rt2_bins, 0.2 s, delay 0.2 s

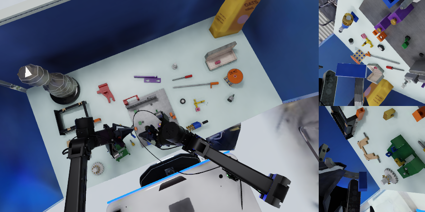R 304 30 191, 34 77 -55, -57 -30 -76, 24. L 349 69 178, -7 -83 -56, 66 38 -64, 6. Camera 284 -35 968, 14 -6 -99, -37 -93 0

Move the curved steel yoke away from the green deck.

0 129 133 125 128 127 128 184 128 128 128 128 128 128 255
